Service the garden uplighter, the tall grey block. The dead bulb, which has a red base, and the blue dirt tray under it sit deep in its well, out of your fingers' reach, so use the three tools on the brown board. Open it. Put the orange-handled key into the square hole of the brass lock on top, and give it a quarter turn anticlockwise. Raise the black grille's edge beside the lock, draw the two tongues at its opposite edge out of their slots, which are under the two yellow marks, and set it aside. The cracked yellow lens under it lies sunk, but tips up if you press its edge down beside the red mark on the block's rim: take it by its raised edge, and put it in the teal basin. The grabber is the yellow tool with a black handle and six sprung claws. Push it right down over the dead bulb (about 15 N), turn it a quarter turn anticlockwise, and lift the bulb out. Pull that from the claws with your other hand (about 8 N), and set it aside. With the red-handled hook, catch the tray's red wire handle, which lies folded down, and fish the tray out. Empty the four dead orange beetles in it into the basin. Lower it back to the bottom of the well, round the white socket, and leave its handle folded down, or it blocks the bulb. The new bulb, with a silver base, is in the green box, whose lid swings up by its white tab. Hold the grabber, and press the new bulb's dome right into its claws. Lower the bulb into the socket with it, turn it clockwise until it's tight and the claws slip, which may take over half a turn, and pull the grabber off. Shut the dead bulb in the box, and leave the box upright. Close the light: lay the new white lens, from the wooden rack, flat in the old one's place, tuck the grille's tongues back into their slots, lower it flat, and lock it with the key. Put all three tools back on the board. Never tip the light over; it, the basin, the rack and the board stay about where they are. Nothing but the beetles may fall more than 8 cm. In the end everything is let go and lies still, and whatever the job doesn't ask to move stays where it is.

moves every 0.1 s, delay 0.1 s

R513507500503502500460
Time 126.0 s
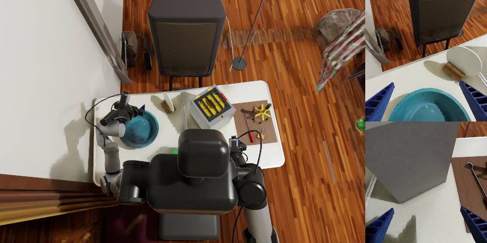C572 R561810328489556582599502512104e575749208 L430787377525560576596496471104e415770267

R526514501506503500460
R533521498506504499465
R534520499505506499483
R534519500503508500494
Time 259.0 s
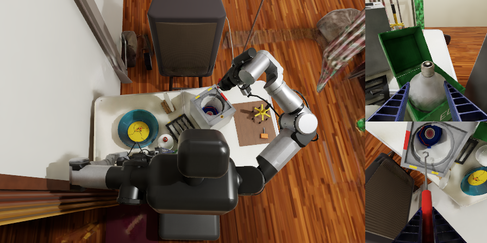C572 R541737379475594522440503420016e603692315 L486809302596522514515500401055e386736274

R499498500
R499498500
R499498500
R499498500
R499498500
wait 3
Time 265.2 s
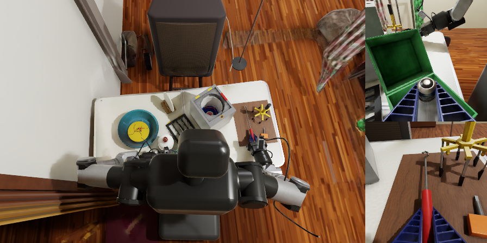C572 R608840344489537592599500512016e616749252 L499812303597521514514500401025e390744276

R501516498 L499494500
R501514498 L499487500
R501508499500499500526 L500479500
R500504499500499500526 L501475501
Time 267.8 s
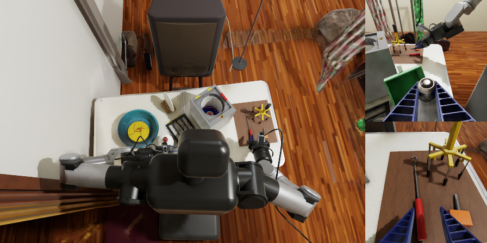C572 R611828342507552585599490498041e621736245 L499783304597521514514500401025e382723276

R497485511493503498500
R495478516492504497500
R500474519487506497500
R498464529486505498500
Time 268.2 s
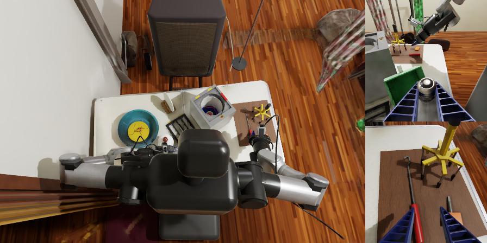C572 R612820347516565574599485491041e626725258 L499783304597521514514500401025e382723276

R503464529486505499500
R505465530486504500500
R504475522493502500500
R509474522493502501500
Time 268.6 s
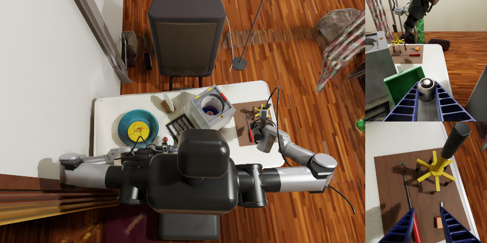C572 R613808357520578560598484488041e628712273 L499783304597521514514500401025e382723276

R508484512493502501500
R513470527494502501500
R517470524486501505500
R523457538488501507500
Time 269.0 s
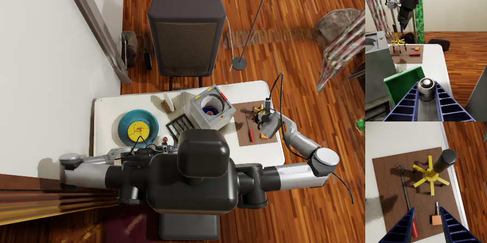C572 R617802360517587546598486490041e628709278 L499783304597521514514500401025e382723276

R517475529493501506500
R508493517498501505500
R504503507498500504500
R504501507
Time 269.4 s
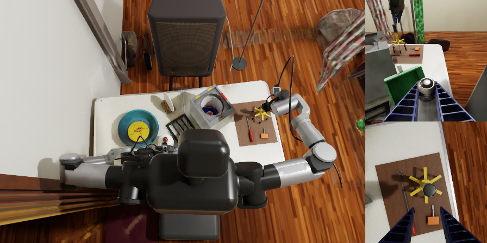C572 R623794369509593537599494492041e626710285 L499783304597521514514500401025e382723276

R503500507499500502500
R502501507498499503500
R503501508499500503500
R503500505
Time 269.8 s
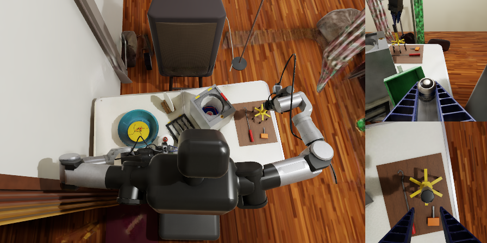C572 R624795371506594535600497493041e625712287 L499783304597521514514500401025e382723276

R501499503
R500499502
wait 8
R499511505
R499523509
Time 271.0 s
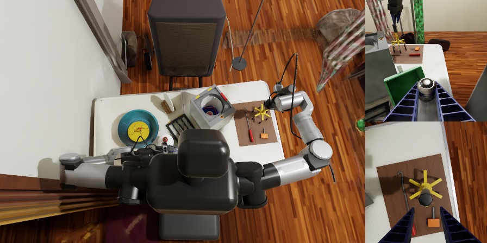C572 R624796373505593535600498493041e624714289 L499783304597521514514500401025e382723276

R500525507
R501519506
R501516506
R502517506
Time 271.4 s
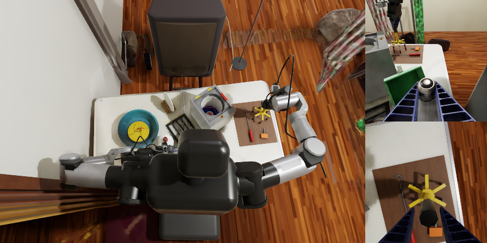C572 R624804376505594535600498493041e622720292 L499783304597521514514500401025e382723276

R502510503500500500460
R501503500500500500460
R501500500500500500473
R501500500500500500478
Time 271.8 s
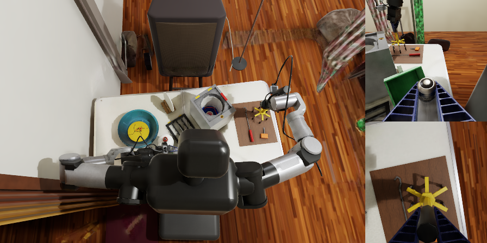C572 R624808377504594535600498493022e621722293 L499783304597521514514500401025e382723276

R501500500500501500478
R501500500500500500478
R501490500
R501480500
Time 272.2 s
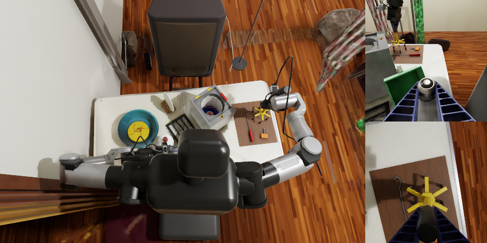C572 R624807377504594535600498493022e621721293 L499783304597521514514500401025e382723276

R501474501
R500475500
R500485500
R500494501
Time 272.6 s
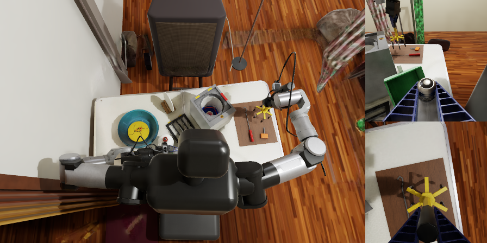C572 R624799377504594535600498493022e622718292 L499783304597521514514500401025e382723276

hold
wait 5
L494497508494497496490
L489494516488494492490
L485496521487493492490
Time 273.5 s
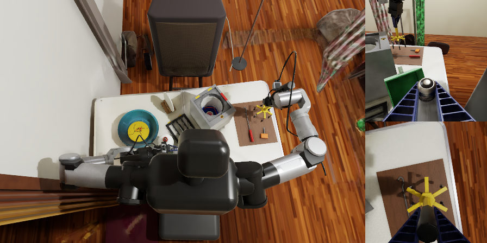C572 R624798377504594535600498493022e622717292 L497781307597517516518489402025e382723276

L486497521487493492490
L486497521486494492490
L486497520486494491490
L486498520487493491490
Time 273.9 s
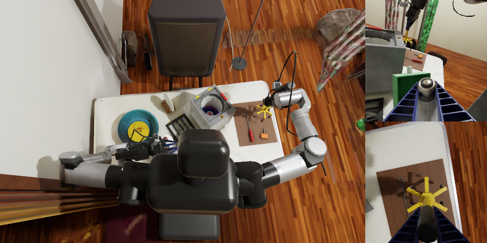C572 R624798377504594535600498493022e622717292 L492778315597508523525466409025e382723277

L486500519486493491490
L487500520486493491490
L487500520486493492490
L487500520486494492490
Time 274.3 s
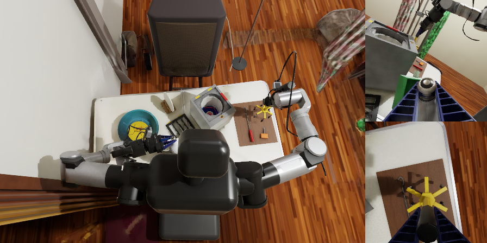C572 R624798377504594535600498493022e623717292 L486777324595502532528443423025e383724278

L486500520486494491490
R496486501504496502490 L487501520487493491490
R491472502508491505490 L487503519487493492490
R494478502506493504490 L492502511492496495490
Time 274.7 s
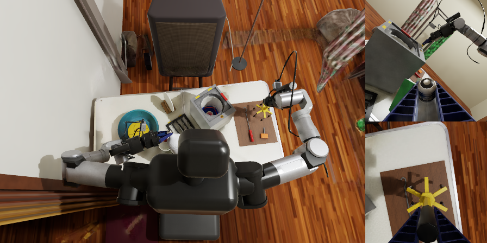C572 R623794377501592539600501497022e623715290 L482777331592499540526427437025e383725279

R489482501504494503490 L494502510494497496490
R481476503506492505490 L492502513491496494490
R481471505507491505490 L491502513491496495490
R481473504506491504490 L491503512491496495490
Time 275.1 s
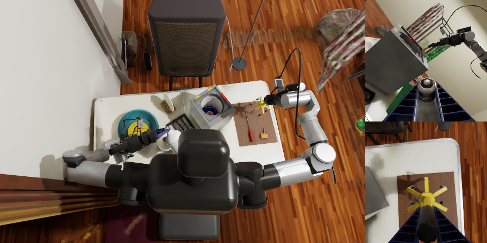C572 R616782379489588547599507511022e626710285 L478778337589498546524416450025e384726279

R479473504506491505490 L491503513491496494490
R477472505506492505490 L491503514491495494490
R487483503504495503490 L495502509494497497490
R485483503504494503490 L495502508494498497490
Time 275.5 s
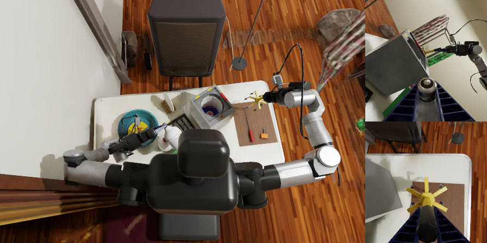C572 R609773380479583551597511521022e626706282 L475778342586497551520410462025e384727280

R480479503505493504490 L492503511492496495490
R476472505506492504490 L491504513491495495490
R485484503504495503490 L495503508495497497490
R484484502504494503490 L495503508495498497490
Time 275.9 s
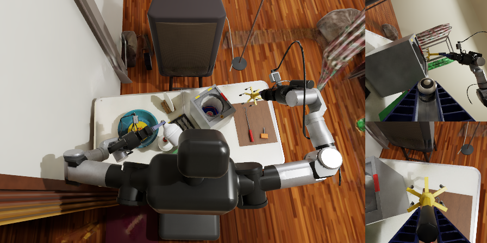C572 R601764382470579554594514532022e627705281 L472779346583498556516405473025e384727280

R478479502505491504490 L493503512492496494490
R474473503506490505490 L491503514491495494490
R484484502504495503490 L495502508495498497490
R482485501504494503490 L494503508494498497490
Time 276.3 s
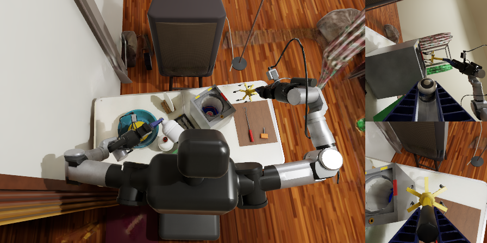C572 R592755383460573556589515544022e627705281 L470780351580499560510402485025e384728281

R475481499505491504490 L491504512491496495490
R472478499506490505490 L490505513491495495490
R471479498506490505490 L491505514491495495490
R469481495506489506490 L491505515490495494490
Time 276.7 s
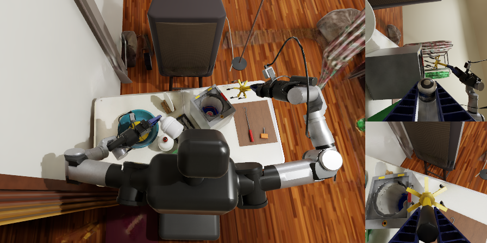C572 R582747383449566555581516556022e626706282 L466782356576502565503400500025e384728282

R471484495505490505490 L492503513491496494490
R471487493505491505490 L492504513491496494490
R467486491506490505490 L491505514491495494490
R468488490506490505490 L491505513491495495490
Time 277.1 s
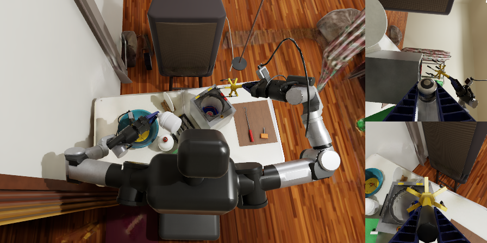C572 R571742381438559552572516568022e626709283 L463783361572505569495401513025e385728283

R467490489505490505490 L491504513491496495490
R467492489505490505490 L491503514491496495490
R466492488506490505490 L491504514491495495490
R478494493504495503490 L494502508495497497490
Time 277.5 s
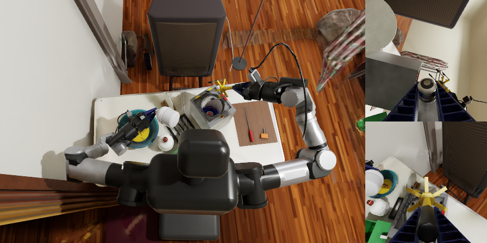C572 R555738376426550546559514580022e626714284 L459785367567511574484405528025e385727284

R478497492503495503490 L494501508495498497490
R471497489504493504490 L492503512492496495490
R466497486504491504490 L490504514491495495490
R479497491503495503490 L494502509495497497490
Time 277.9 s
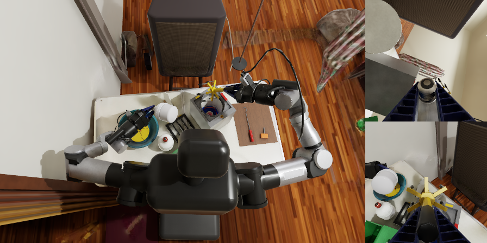C572 R546737373421546541552512585022e625718286 L457786371564514575478409536025e385727285

R478498492503495503490 L494501509495497497490
R471500489504493504490 L492503512492496495490
R465500486505491504490 L491503514492496495490
R478499492503495503490 L494502509495497497490
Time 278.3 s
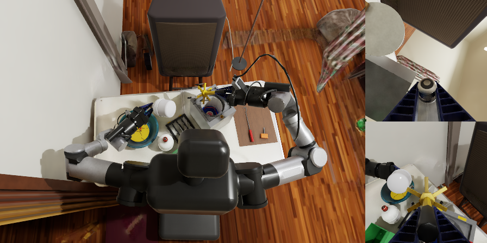C572 R535737369416540536543510590022e623723288 L455787375562518577470415544025e385726286

R478499493503495503490 L493503508495497497490
R472501491504493504490 L492503511492496495490
R469502489504492504490 L491503512492496496490
R477501493503495503490 L494502509495497497490
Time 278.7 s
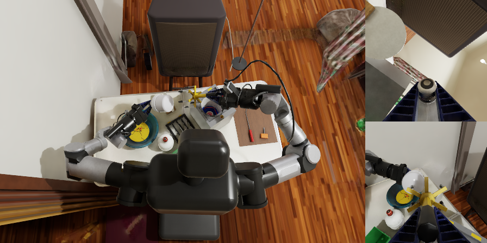C572 R523738365411535529533506594022e620729292 L452788379558523578461424552025e385725287

R482502496503495503490 L496501505
R484503497503495503490 L499501502
R487504499502496503490
R489503500502497502490
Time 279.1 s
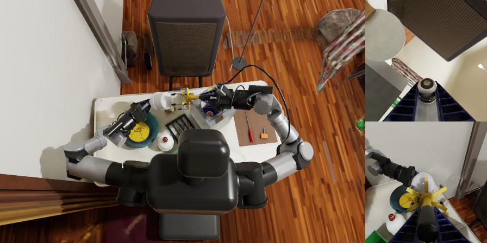C572 R516739364408531524526503596022e616734295 L451788381558524578460425552025e385725288

R492503500501498502490
R493501499
R494502500501499501490
R494501500501498501490
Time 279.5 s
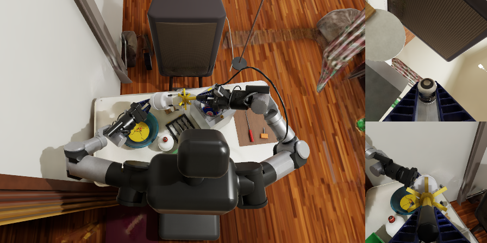C572 R513740363407529523524502597022e614736296 L451789381557524578460425552025e385725288

R494500500501498502490
R494501500
R496501500
hold
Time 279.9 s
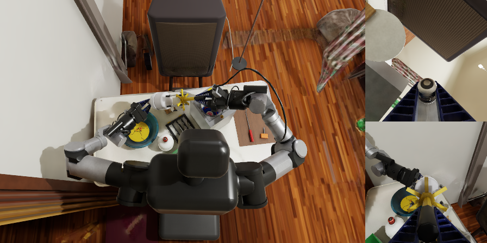C572 R511741363406528521522501598022e613738297 L451789381557524578460425552025e385725288

hold
hold
hold
hold
hold
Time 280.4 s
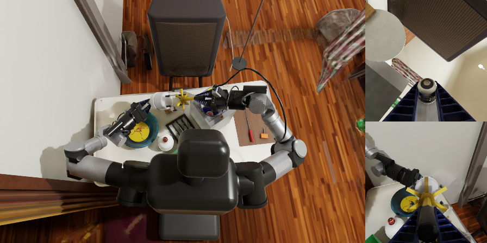C572 R511741363406528521522501598022e613738297 L451789381557524578460425552025e385725288

hold
R496502501 L504501499
R493505501 L509502498500500498490
R492507501 L512498497499500497490
R492507502 L511495497
R492506502 L510492498
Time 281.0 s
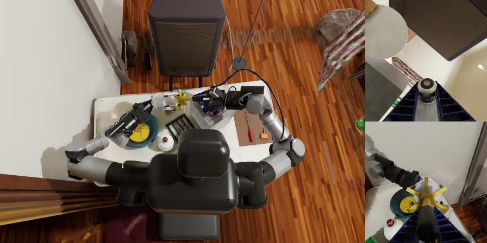C572 R508743364406527521522501598022e611739298 L454789380558523578459426553025e386726288

R492506502 L509492498
R492506501 L508492498
R493504501 L507494498
R494503500 L508494498
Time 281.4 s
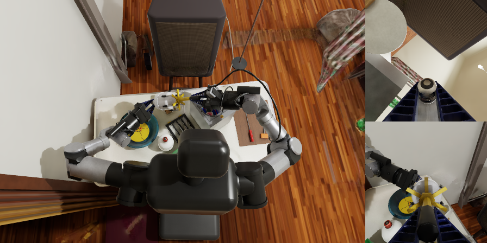C572 R505745365406528522523500597023e610741300 L456787379557524578458426553025e385726287

R496502499 L508493498
R496503499 L506495498
R495504500 L506494499
R495504500 L508493499
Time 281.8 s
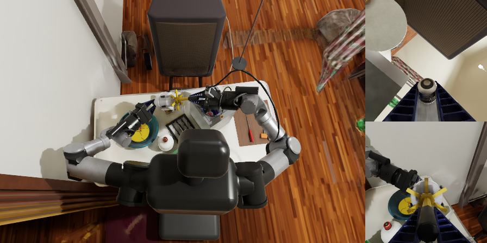C572 R503746365406527521522500597023e609742300 L458786379557524578459426553025e385725286

R495504500 L507493499
R497502500 L506495499
R499501499 L504496499
L503497499
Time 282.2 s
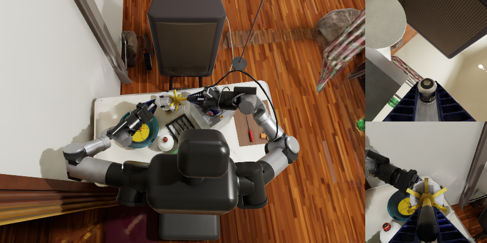C572 R502747366406527521522500597022e608742301 L460785379557524578458426553025e385725286

L503497499
L503497499
L503497499
L503497499
L503497499
L503497500
L503497500
L503497500
L503497500
L503497500
L503497500501500499531
L503497500501500499531
L500500500500500500525
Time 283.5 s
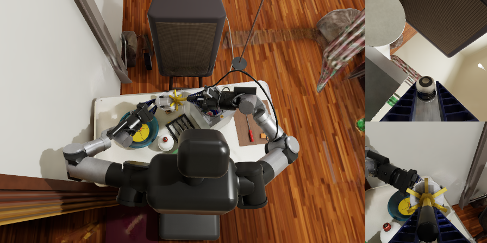C572 R502747365406527521522501597022e608742301 L461783378558523578458426552040e385725286

L497504500499500501506
L496504500
L496504501
L495504501
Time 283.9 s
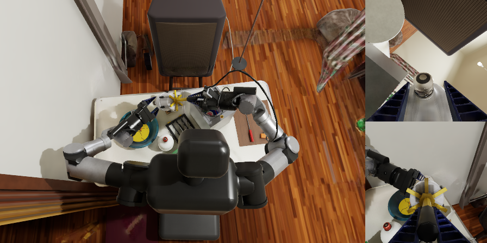C572 R502747365406528521522501598022e608742300 L462783378559522578458426553055e385724286

R511491498 L487502489
R522483496 L478500477499498502500
R527477502500498492490 L481503476502500507500
R526476507499497485490 L488504480505502511500
